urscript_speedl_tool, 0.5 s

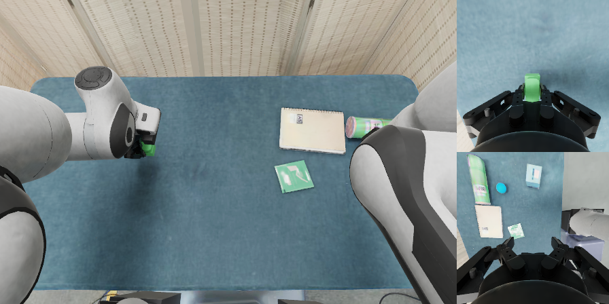R 267 543 174, -1 100 -3, -6 -3 -100, 85. L -257 761 349, 0 100 1, -10 1 -100, 30. Camera 850, 0 92 40, 100 0 0

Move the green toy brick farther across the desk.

speedl(in_tool([0.000, 0.000, 0.000, 0.00, 0.00, 0.00]), a=5) # right
rq_move(0) # right
speedl(in_tool([0.089, -0.033, 0.042, 0.00, 0.00, 0.00]), a=5) # left
rq_move(255) # left
